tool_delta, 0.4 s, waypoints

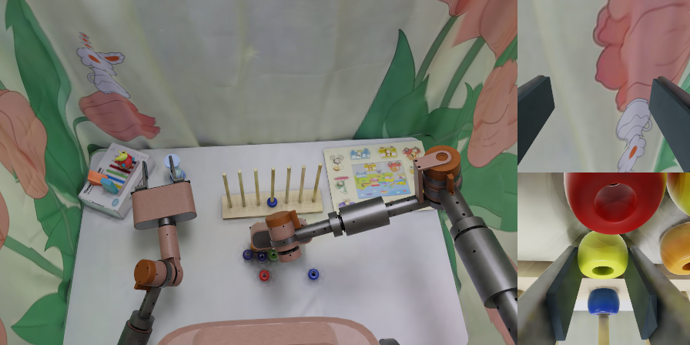R 19 1151 458, -8 82 57, -99 -1 -13, 27. L -277 996 555, -22 0 98, -98 0 -22, 59. Camera 1171, -2 88 47, 100 2 0

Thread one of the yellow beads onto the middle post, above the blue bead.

R460499445501500501473 L502498499500500500501
